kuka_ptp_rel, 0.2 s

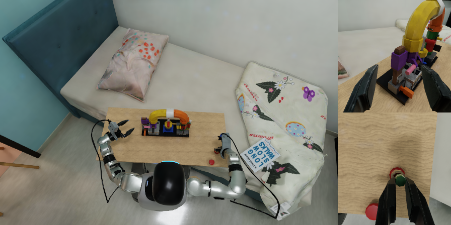R joints -114 -112 121 -5 88 46 9, 256 -322 164, 51 5 -86, 9 -100 0, 13. L joints -18 27 31 19 -23 8 -77, 329 221 264, 67 -74 0, -74 -67 0, 61. Camera -105 -14 1226, 48 1 -87, 6 -100 2

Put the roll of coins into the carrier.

R: PTP_REL {A1 0.32, A2 0.11, A3 0.39, A4 -0.03, A5 0.11, A6 -0.73, A7 -0.13}
R: GRIP(0.0)
L: GRIP(59.7)
